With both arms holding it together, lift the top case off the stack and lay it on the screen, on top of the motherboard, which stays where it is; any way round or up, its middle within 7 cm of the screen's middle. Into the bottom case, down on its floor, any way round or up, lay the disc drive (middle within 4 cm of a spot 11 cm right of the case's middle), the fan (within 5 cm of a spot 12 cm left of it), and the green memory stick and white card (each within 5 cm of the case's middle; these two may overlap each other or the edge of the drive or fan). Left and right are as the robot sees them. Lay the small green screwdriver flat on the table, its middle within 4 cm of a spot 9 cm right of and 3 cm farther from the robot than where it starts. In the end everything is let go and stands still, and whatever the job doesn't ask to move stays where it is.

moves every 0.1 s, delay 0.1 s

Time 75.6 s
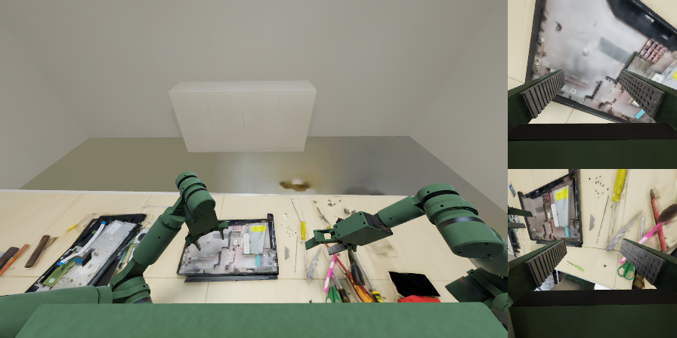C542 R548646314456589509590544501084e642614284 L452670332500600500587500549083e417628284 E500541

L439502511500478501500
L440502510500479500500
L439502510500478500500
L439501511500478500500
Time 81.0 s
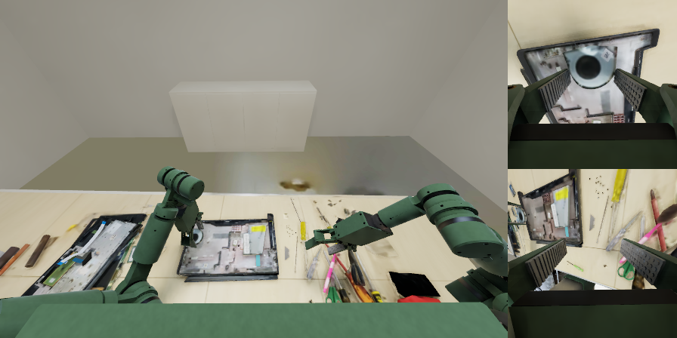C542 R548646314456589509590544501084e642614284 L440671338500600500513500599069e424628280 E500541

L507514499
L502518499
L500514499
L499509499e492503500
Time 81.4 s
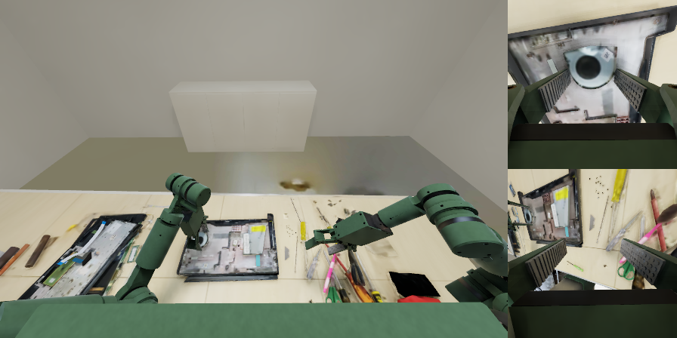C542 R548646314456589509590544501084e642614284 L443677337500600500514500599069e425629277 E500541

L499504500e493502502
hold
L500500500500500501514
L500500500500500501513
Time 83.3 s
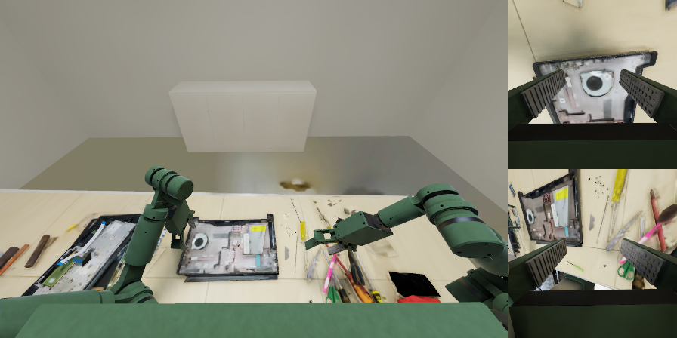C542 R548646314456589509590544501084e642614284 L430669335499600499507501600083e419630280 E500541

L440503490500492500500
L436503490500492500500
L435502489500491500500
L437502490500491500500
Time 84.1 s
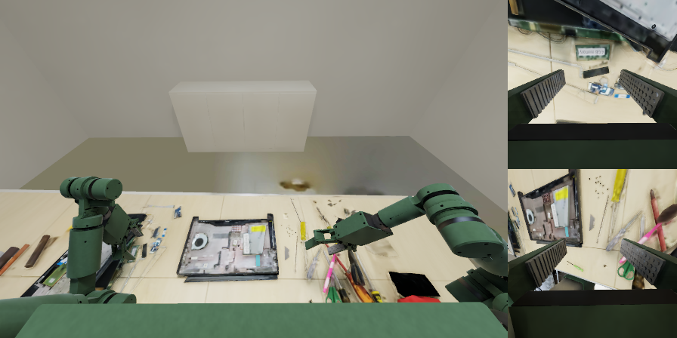C542 R548646314456589509590544501084e642614284 L380671327500600499484501599083e394634275 E500541

L484501497
L493500499
L498500500
hold
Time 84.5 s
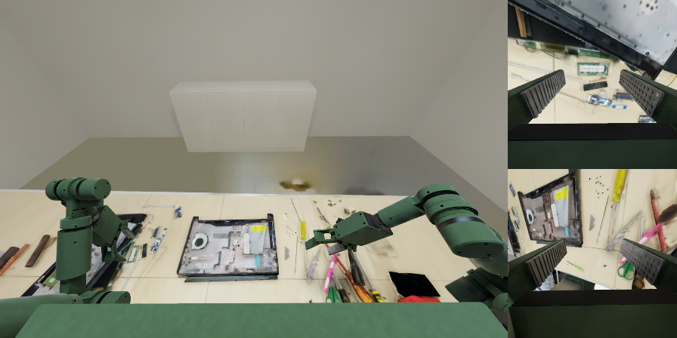C542 R548646314456589509590544501084e642614284 L374671326500600499482501598083e390634274 E500541

hold
L500506500500500500493
L501512501501500500493
L501520500500500500494
L501526499
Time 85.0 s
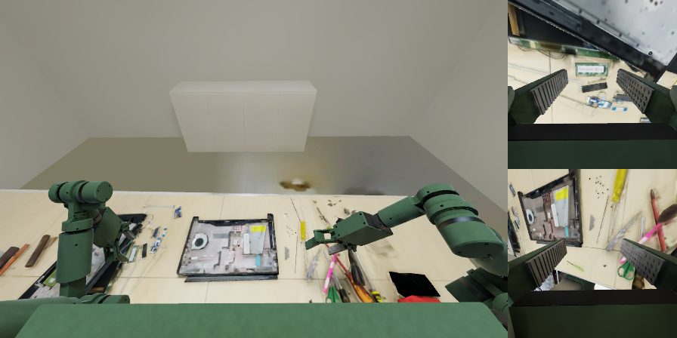C542 R548646314456589509590544501084e642614284 L374674326500600500482500598075e390635272 E500541

L500519498
L500511498
L500507499
L500505499
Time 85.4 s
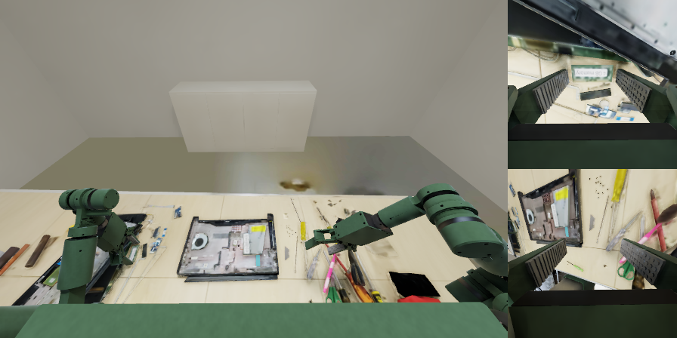C542 R548646314456589509590544501084e642614284 L374681326500600499482500598074e391637268 E500541

L500503500
hold
hold
hold
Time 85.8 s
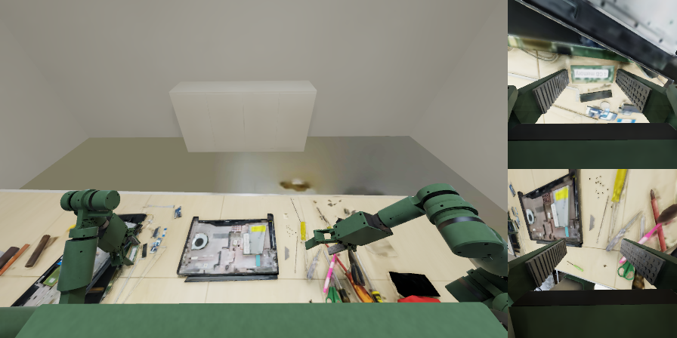C542 R548646314456589509590544501084e642614284 L374682326500600499482501598074e391638267 E500541

L500500500500500500488
L500500500500500500488
L500500500500500500491
L500499501
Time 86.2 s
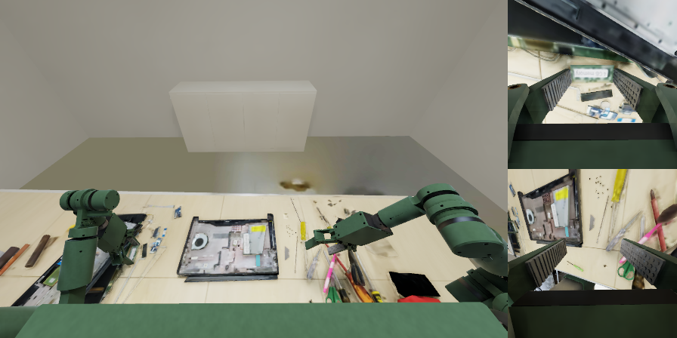C542 R548646314456589509590544501084e642614284 L374682326500600499482501598066e391637267 E500541

L500498499
hold
L500500500500500500506
hold
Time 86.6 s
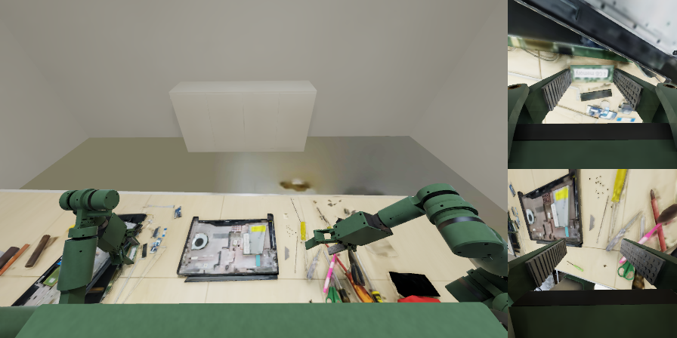C542 R548646314456589509590544501084e642614284 L374681326500600499482501598066e391637268 E500541

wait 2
L500494500
L500489500
L503482501
L506476502
L514482503501501500500
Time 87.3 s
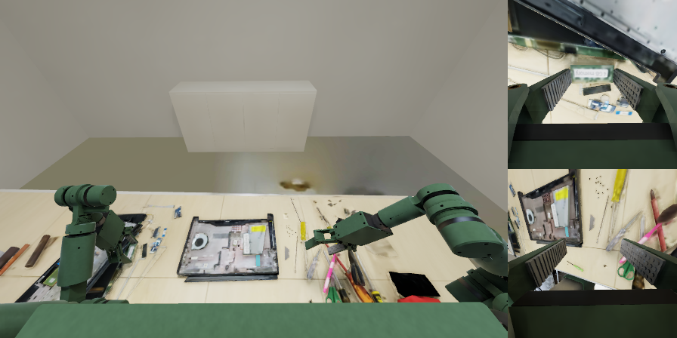C542 R548646314456589509590544501084e642614284 L375675325500600499482501598066e391636271 E500541

L522489504
L532495504500501500500
L539499505500502500500
L549500505500503500500
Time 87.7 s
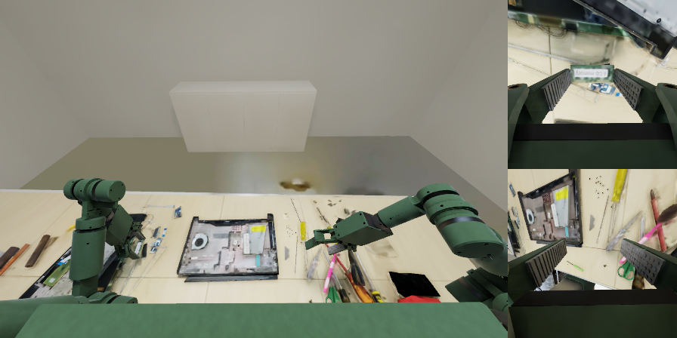C542 R548646314456589509590544501084e642614284 L386671327499600500484500599066e398635274 E500541

L558501506
L562501506500503500500
L563500506500504500500
L563500506
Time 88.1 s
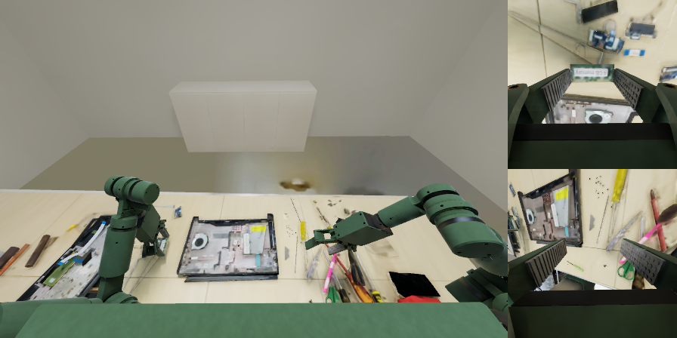C542 R548646314456589509590544501084e642614284 L411671330499600500488500599066e412634275 E500541

L562500506500503499500
L562500506500503499500
L562499506500503500500
L560499506500503500500
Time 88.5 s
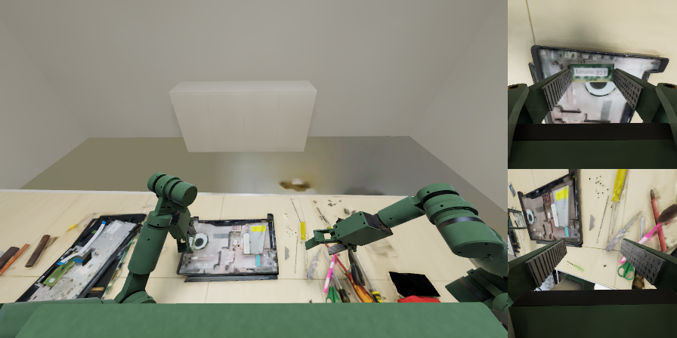C542 R548646314456589509590544501084e642614284 L438672333499600500492500600066e426630275 E500541

L558500506500503500500
L547500505
L537499504e506490511
L525503502500501500500e496496511
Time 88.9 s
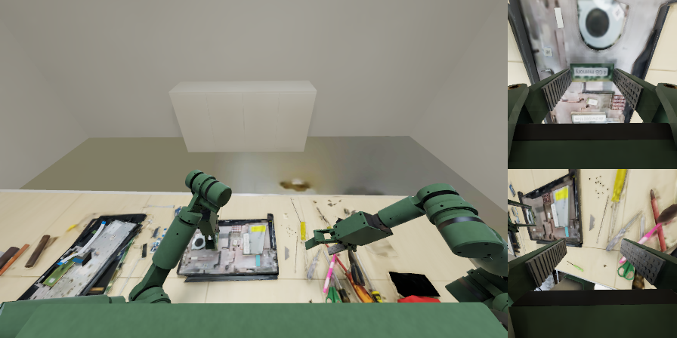C542 R548646314456589509590544501084e642614284 L460672335500600499495501600066e436624277 E500541

L514508502
L507514501
L502518500
L499515500e486506503
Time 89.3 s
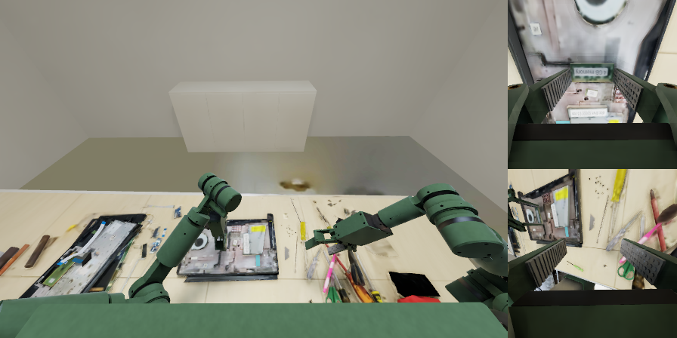C542 R548646314456589509590544501084e642614284 L466676336500600500496500600066e434624279 E500541

L499510500e485505506
L499504501
hold
L500500500500500500514
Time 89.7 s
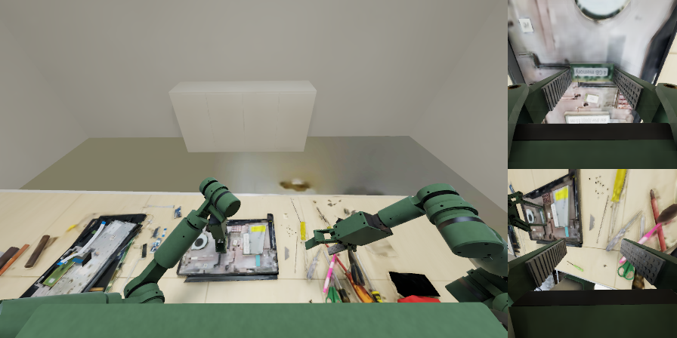C542 R548646314456589509590544501084e642614284 L466680336499600499496501600066e431625280 E500541

L500500500500500500513
L500500500500500500511
hold
hold
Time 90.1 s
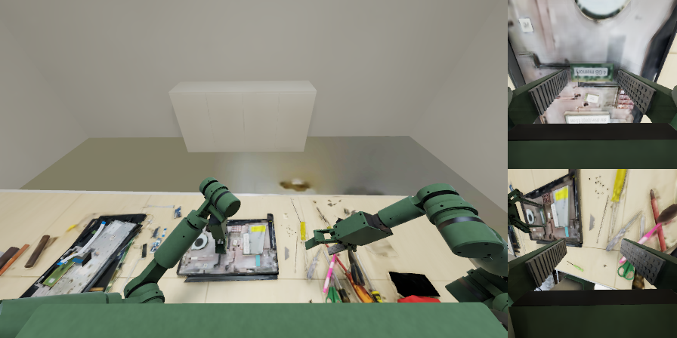C542 R548646314456589509590544501084e642614284 L466680336499600499496501600077e431625280 E500541

hold
R498502498501497500500 L500495500
R495503495502495499500 L500490500
R490508488506491499500 L498481500
R484511482509486499500 L496474500501501501500
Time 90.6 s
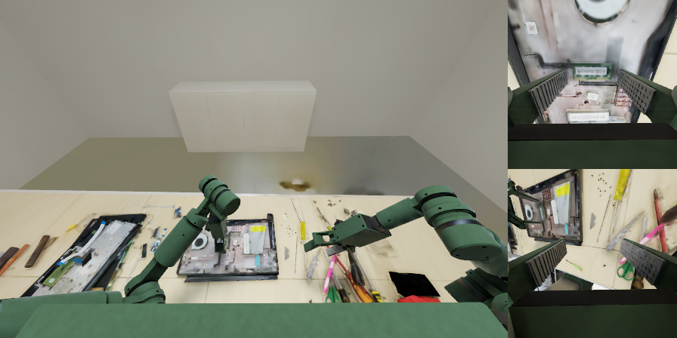C542 R547647312456589509590544508084e641615284 L466676335499600499496501600077e431624281 E500541

R479516474511480497500 L489476501501503503508e492493515
R474519470513476497500 L483480501501505504508e487495516
R472521467514475497500 L474484501501506506507
R471521466515474497500e480518491 L469487500501507507500
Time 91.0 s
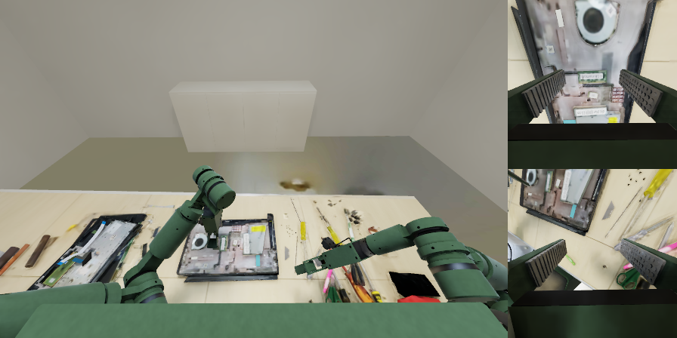C542 R537654301456589512583536542084e637619282 L459667335494600500502500600082e428622286 E500541

R471521465515473497500e478519490 L460486499502509509500
R470521464515474497500 L452483499502511511500
R472521466514475497500 L451482500502512511500
R473520467514475497500 L452482500502511511500
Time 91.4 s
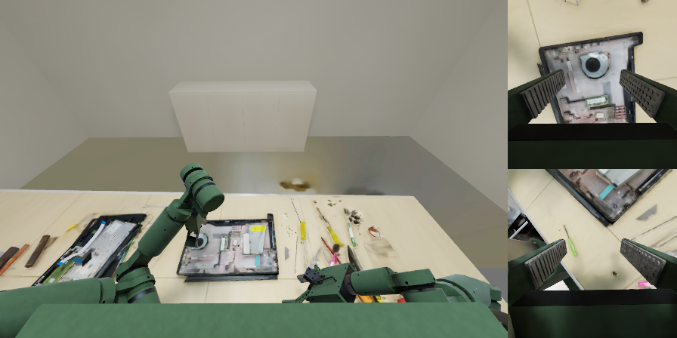C542 R525663287455588515560518578084e629625279 L441660335480598504517499599083e421623289 E500541

R477517473512479497500 L460486499501509510500
R482514478509483498500e483511492 L468489500501507508500
R488509486506489499500e489510489 L479492500501505505500
R493505490503494499500 L487495500500503502500
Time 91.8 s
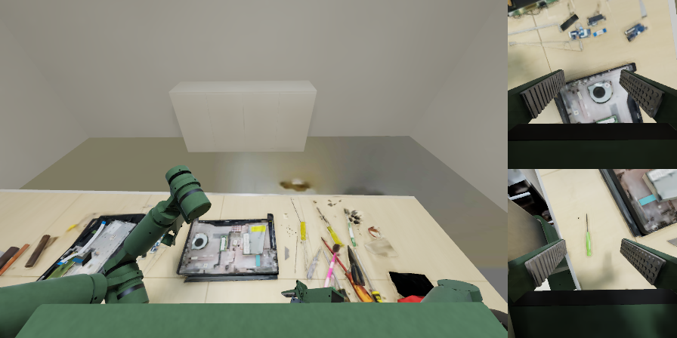C542 R516670277453587516535502594084e622628278 L426654334468594509529500596083e412623292 E500541

R497502496502497500500 L494498500
hold
hold
hold
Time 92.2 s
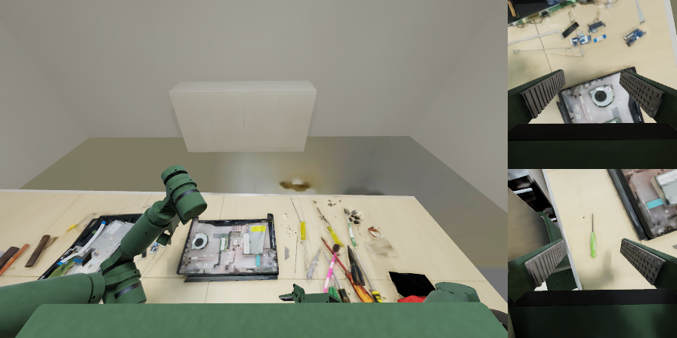C542 R515670275453586516532499595084e621629277 L423653334467594510530501595083e410623292 E500541

hold
R496503501500500499460
R493505502500501499460
R492508502500501500460
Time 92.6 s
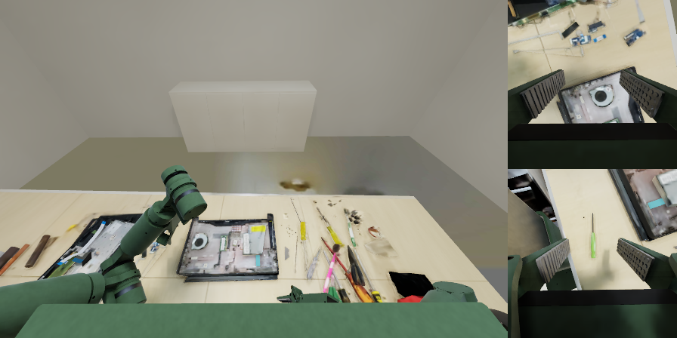C542 R514671275453587517532499595066e620629277 L423653334467594510531501595083e410623292 E500541

R492511501500501500472
R496512501500501500492e500506489
R499513500e505506487
R500511499
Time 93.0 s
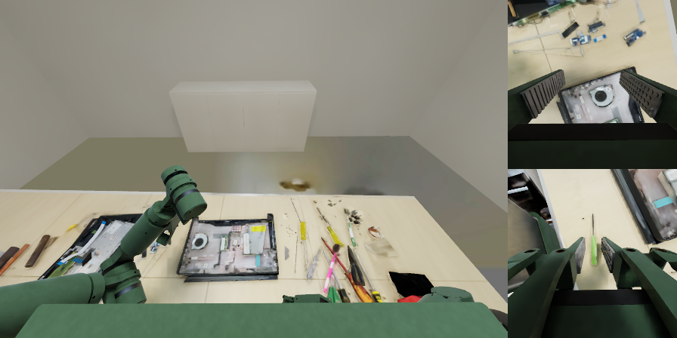C542 R511676276453587517533499594027e619631275 L423653334467594510531501595083e410623292 E500541

R501508500
R501504500
hold
hold
